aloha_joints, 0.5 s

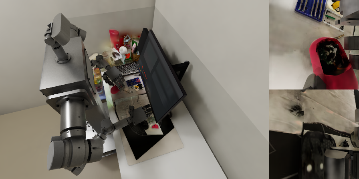R joints -128 99 -141 108 51 32 113, 347 -118 37, 11 53 -84, -94 34 8, 85, tips -60 -46 148, -84 -142 146, -60 -161 144, -6 -90 64. L joints -52 -90 -103 121 -94 -78 -75, 223 139 72, -7 -5 -100, 74 -67 -1, 48, tips -57 82 129, -68 144 127, -40 155 127, -11 105 32. Camera 181 -537 973, 16 55 -82, 96 -28 0
[-0.903, -1.568, -1.797, 2.119, -1.644, -1.358, -1.308, 0.37, -0.057, 0.082, 0.129, -0.068, 0.144, 0.127, -0.040, 0.155, 0.127, -0.011, 0.105, 0.032, -2.236, 1.720, -2.460, 1.888, 0.896, 0.557, 1.967, 0.68, -0.060, -0.046, 0.148, -0.084, -0.142, 0.146, -0.060, -0.161, 0.144, -0.006, -0.090, 0.064]

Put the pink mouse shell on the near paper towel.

[-0.903, -1.567, -1.797, 2.119, -1.644, -1.358, -1.308, 0.36, -0.057, 0.082, 0.129, -0.068, 0.144, 0.127, -0.040, 0.155, 0.127, -0.011, 0.105, 0.032, -2.236, 1.732, -2.461, 1.883, 0.908, 0.544, 1.955, 0.70, -0.060, -0.046, 0.148, -0.084, -0.142, 0.146, -0.061, -0.162, 0.144, -0.006, -0.090, 0.064]
